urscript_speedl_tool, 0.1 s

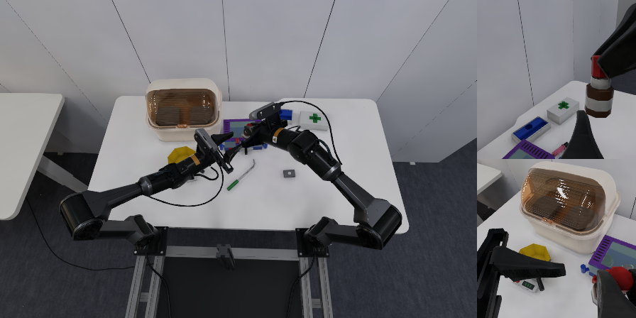R 28 679 458, -57 54 61, 79 18 59, 17. L -25 714 430, 81 6 59, 59 4 -81, 46. Camera 1079, -1 89 45, 100 2 0

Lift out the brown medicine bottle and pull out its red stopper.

speedl(in_tool([-0.001, -0.003, 0.005, 0.00, 0.00, 0.00]), a=5) # right
rq_move(255) # right
speedl(in_tool([-0.004, -0.004, 0.023, 0.01, 0.01, 0.04]), a=5) # left
rq_move(136) # left
